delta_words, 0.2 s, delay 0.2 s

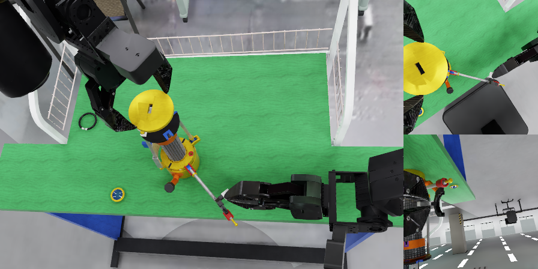R -67 734 188, -98 17 12, -14 -97 18, 7. L -185 589 304, 19 97 -15, -62 0 -78, 80. Camera 874, -15 91 39, 99 16 0

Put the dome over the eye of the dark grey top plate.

R left 1 up 1 tipaway 0 close 7 L down 6 close 41
